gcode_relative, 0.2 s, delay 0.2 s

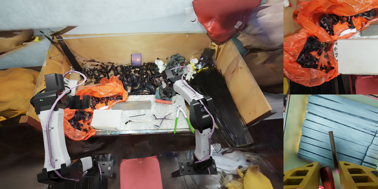R 437 -133 60, 18 14 -97, 17 -98 -11, 19. L 269 338 310, 46 1 -89, -1 -100 -2, 94. Camera -88 29 972, 51 -1 -86, -2 -100 0

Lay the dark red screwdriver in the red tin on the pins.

T1 G91 G1 X-0.2 Y-0.6 Z-0.6 A-0.1 B-0.2 C-0.1 S0.0
